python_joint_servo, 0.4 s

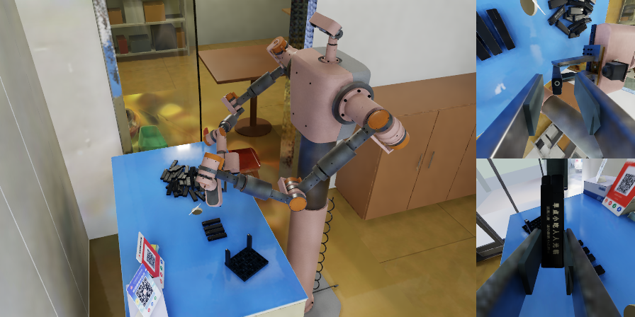R joints 139 -77 -149 -78 85 35 -32, 473 76 161, 28 90 -34, 93 -35 -14, 18. L joints -133 -97 105 -72 -57 115 -24, 503 125 206, -34 -64 -69, -14 -69 71, 29. Camera 825 1243 1141, -28 -78 -56, -94 34 0
right.servo_j([2.418, -1.336, -2.597, -1.368, 1.477, 0.605, -0.553])
right.gripper.move(0.018)
left.servo_j([-2.323, -1.691, 1.829, -1.265, -1.001, 2.000, -0.426])
left.gripper.move(0.029)

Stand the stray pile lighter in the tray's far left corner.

right.servo_j([2.389, -1.351, -2.544, -1.361, 1.455, 0.639, -0.576])
right.gripper.move(0.000)
left.servo_j([-2.287, -1.662, 1.919, -1.287, -1.047, 1.924, -0.447])
left.gripper.move(0.023)
